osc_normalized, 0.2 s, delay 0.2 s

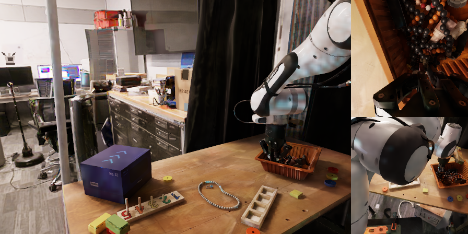R 484 -402 44, -2 -2 -100, -99 13 2, 8. Camera 128 478 466, 70 -67 -25, -69 -72 -3

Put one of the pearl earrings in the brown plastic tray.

[0.003, -0.002, 0.001, 0.002, 0.004, 0.000, 0.52]
